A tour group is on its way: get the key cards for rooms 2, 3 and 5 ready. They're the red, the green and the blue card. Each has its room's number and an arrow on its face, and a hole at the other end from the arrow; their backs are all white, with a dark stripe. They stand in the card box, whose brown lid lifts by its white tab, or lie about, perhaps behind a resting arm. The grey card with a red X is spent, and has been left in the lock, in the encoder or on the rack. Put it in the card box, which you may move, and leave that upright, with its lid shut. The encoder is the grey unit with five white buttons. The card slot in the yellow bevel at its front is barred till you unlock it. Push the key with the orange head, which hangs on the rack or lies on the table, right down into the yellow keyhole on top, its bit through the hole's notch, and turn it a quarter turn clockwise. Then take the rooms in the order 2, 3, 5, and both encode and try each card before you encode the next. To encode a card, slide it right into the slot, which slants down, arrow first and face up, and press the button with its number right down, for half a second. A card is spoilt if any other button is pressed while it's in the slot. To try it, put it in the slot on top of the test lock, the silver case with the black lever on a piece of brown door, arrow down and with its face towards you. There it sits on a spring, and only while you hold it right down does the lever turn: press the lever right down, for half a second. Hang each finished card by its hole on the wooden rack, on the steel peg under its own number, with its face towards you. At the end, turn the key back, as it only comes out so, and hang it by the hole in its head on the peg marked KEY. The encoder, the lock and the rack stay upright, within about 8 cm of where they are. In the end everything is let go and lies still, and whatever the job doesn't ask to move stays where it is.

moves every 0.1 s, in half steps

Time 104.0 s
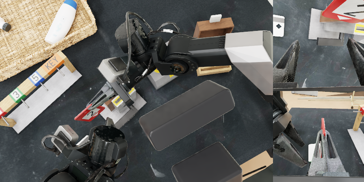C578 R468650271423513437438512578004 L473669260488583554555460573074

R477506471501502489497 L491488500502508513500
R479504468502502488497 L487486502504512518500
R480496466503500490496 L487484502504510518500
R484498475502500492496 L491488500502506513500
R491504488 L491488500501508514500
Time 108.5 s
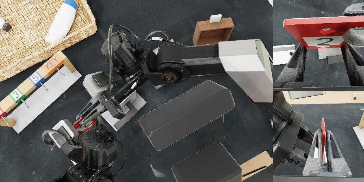C578 R463650265424521439441517579012 L466667264475572564574471561054

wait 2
R506498506
R513496510
R526492519
R535488531
R543498538498504495500
R549510539497506489500
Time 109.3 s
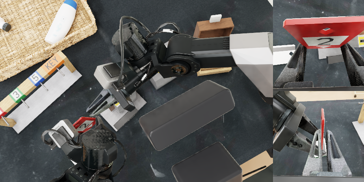C578 R470651270424523439442519579012 L466667264475572564574471561054

R562510525494510478500 L477508501498498503490
R573504513491516472500 L456518501498498508490
R564490492490516476511 L437524497497494510490
R551482478492516482511 L429524495499492511490
R537480470494514485507 L431522496499494511490
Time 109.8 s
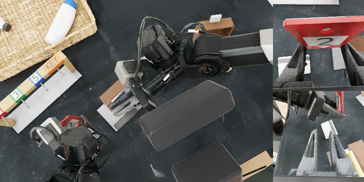C578 R483653270423536447459536584022 L454673265468572561575479563054

R535488469494514485500 L432524494498494512490
R534494468493514484500 L429524495498492512490
R534498468491512483500 L435526493499494511490
R533504470491512483500 L433526492498494512490
R533508473491512483500 L430528493498494512490
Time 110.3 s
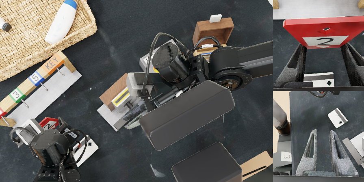C578 R490654263423545455478548585023 L437679264458569559574488567054

R533510475491510483500 L434528495498494512490
R531512478492510482500 L435530493496496511490
R531514478490510481500 L435534493496496511490
R529516477489508482500 L438530493496494511490
R518510485494504490500 L464522494496498507490
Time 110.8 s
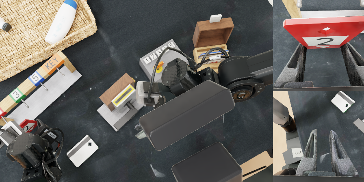C578 R496657259426552458493557582023 L422685263449565556572496569054

R519512483492506489500 L471520495497498505490
R522516478490510485500 L468518496
R523516476492508486500 L468518496497498505490
R515510481494506490500 L477516496
R512510486495504493500 L489510499
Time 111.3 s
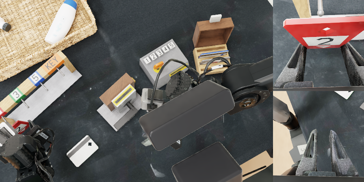C578 R500660254429557459506562578023 L415688263446563555571500570054

R511510488496504495500 L497506498
R510512490496504495500
R510510490496504495500
R509510491497504496500
R510510490497504498500
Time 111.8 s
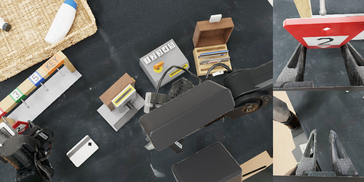C578 R502663252430559460511565575023 L415688262446564555571500570054

R508506491
R506504494
hold
hold
hold
L495502502499500502490
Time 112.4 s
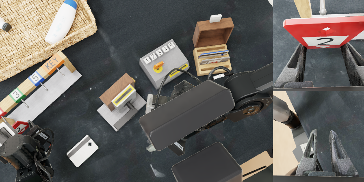C578 R503664251429558460512565575023 L415688262446564555571500570054

L492504502498500503490
L489504508
L486502513
L488500514
L491500511
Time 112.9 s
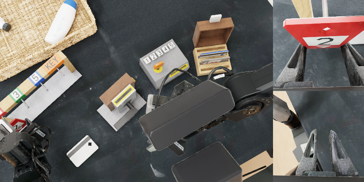C578 R503664251429558460512565575023 L412689264445563555571501570054

L492500509
L490500510
L489500512
L489502512
L493502508
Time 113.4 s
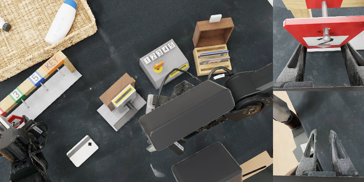C578 R503664251429558460512565575023 L410689266445563555571501570054

L493504508
L492506509
L493504508
L495502504
hold
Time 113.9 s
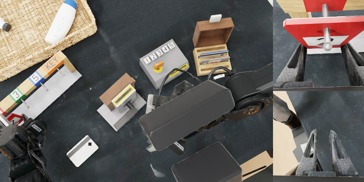C578 R503664251429558460512565575023 L409691267445564554571502570054

hold
hold
hold
hold
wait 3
L500500500502500501514
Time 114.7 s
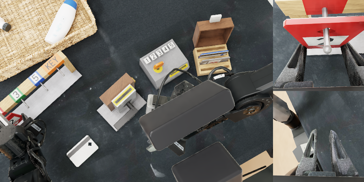C578 R503664251429558460512565575023 L409690268445563555571501570054

L500500500502500501510
L501502498500500500508
hold
hold
hold
L506496494
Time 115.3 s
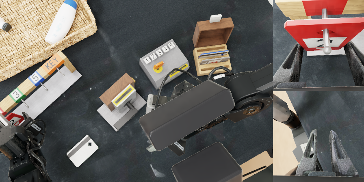C578 R503664251429558460512565575023 L409690268445563555571501570063

L509490491
L519478483
L527466476
L527472481497508501500
L522484489493514501500
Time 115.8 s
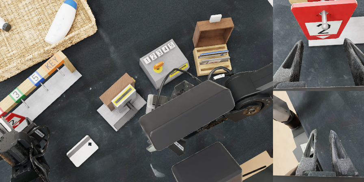C578 R503664251429558460512565575023 L413687263446565554573504568063

L525498491486522501500
L530502492481528501500
L533502491482530499500
L533500491482528499500
L531498490481528501517
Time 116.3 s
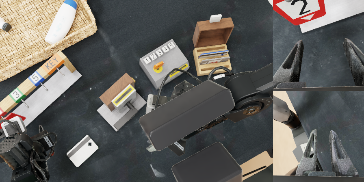C578 R503664251429558460512565575023 L421691260460575552588515546066

L530498492481530501517
L530500492483530502509
L531500490484530500500
L532502488482530499500
L529502489482530499500
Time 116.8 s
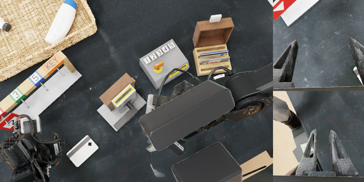C578 R503664251429558460512565575023 L428693256474585546596521517079

L528502491482532499500
L529502489481530501500
L529504489482530499500
L529506489482530499500
L527504488482530499500
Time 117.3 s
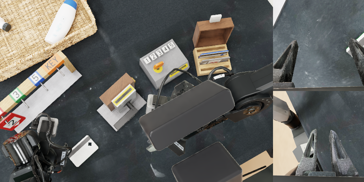C578 R503664251429558460512565575023 L435694252485592537597521486079

L529506489480532498500
L527506488479530500500
L527508488479530500500
L528508486480532498500
L527508485479532497500
